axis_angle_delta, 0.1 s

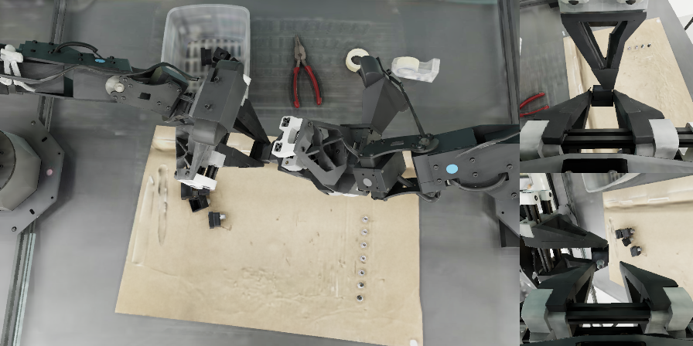R -7 -13 208, 20 73 -65, -15 -63 -76, 27. L 5 15 197, -19 -73 -65, -97 25 0, 25. Camera -168 -18 788, 24 5 -97, 4 -100 -4

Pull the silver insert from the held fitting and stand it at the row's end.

right position: 0.1 0.6 0.5; rotation: 0.95 0.07 -0.31 1.0; gripper: 2.8
left gripper: 0.0
